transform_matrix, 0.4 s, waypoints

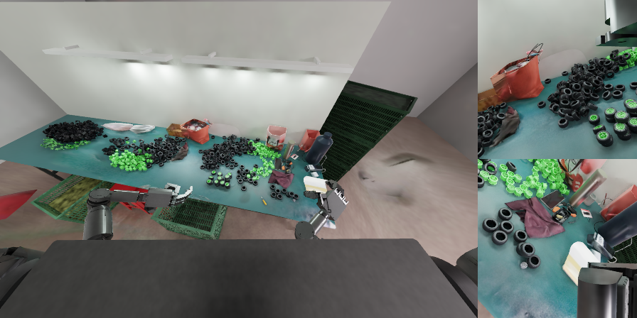R 409 -442 441, 69 17 -70, -18 98 7, 124, tips -60 -28 152, -102 -169 146, -79 -190 142, -6 -90 64. L 441 384 426, 82 31 -48, 31 -95 -9, 129, tips -62 47 147, -95 192 126, -74 219 119, -11 105 32. Base. Camera 59 -1 1119, 66 -1 -75, 0 -100 0
right matrix: -0.699 -0.176 0.693 0.409 -0.076 0.982 0.173 -0.442 -0.711 0.069 -0.700 0.441; gripper: 0.124; thumb: -0.060 -0.028 0.152; index: -0.102 -0.169 0.146; middle: -0.079 -0.190 0.142; ring: -0.006 -0.090 0.064
left matrix: 0.483 0.306 0.821 0.441 0.075 -0.948 0.309 0.384 0.873 -0.088 -0.481 0.426; gripper: 0.129; thumb: -0.062 0.047 0.147; index: -0.095 0.192 0.126; middle: -0.074 0.219 0.119; ring: -0.011 0.105 0.032
base: 0.000 0.000 0.000

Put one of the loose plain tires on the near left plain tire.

right index: -0.103 -0.170 0.146
left matrix: 0.483 0.306 0.820 0.441 0.075 -0.948 0.309 0.384 0.872 -0.088 -0.481 0.426
base: 0.019 -0.008 0.011
